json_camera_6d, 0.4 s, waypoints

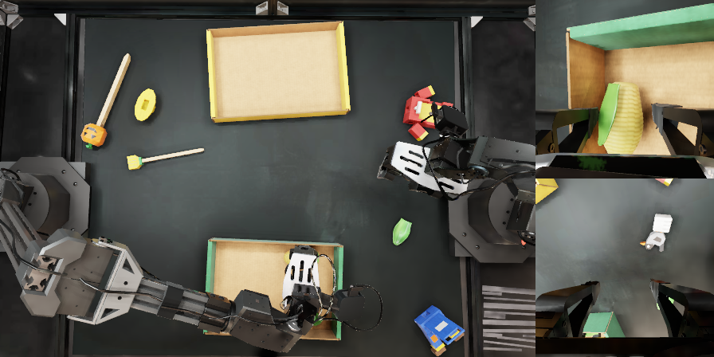R 249 3 766, -24 12 96, 92 35 18, 63. L 74 169 811, 25 -30 92, -5 95 32, 49. Camera 847, 0 -7 -100
{"right": {"position": [0.249, 0.003, 0.766], "rotation": [0.319, -0.927, 0.199, 0.916, 0.355, 0.185], "gripper": 0.063}, "left": {"position": [0.074, 0.169, 0.811], "rotation": [0.966, 0.125, -0.225, -0.048, 0.946, 0.320], "gripper": 0.049}}

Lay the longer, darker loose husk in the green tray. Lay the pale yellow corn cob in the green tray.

{"right": {"position": [0.255, -0.009, 0.772], "rotation": [0.414, -0.887, 0.203, 0.883, 0.446, 0.148], "gripper": 0.064}, "left": {"position": [0.075, 0.171, 0.787], "rotation": [0.966, 0.121, -0.229, -0.043, 0.947, 0.318], "gripper": 0.048}}
